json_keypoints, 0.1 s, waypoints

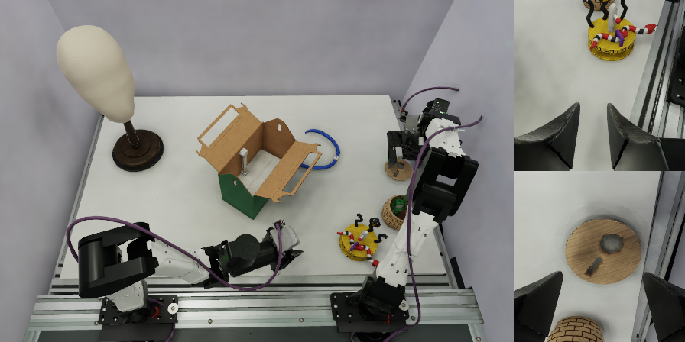R 433 -493 48, 30 0 -95, -1 -100 -1, 88. L 135 -113 109, 37 -90 -21, -93 -38 -1, 30. Camera -154 3 952, 53 -1 -85, -1 -100 1
{"right": {"points": [397.7, -493.0, 162.5, 434.0, -438.6, 48.3, 432.7, -546.5, 47.5]}, "left": {"points": [91.0, -4.8, 133.9, 112.4, -122.7, 108.3, 158.6, -103.9, 108.7]}}

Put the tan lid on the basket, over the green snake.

{"right": {"points": [401.2, -492.6, 161.9, 437.6, -438.3, 47.7, 438.4, -546.3, 47.6]}, "left": {"points": [91.3, -4.4, 132.8, 113.2, -122.3, 107.5, 159.6, -103.1, 108.0]}}
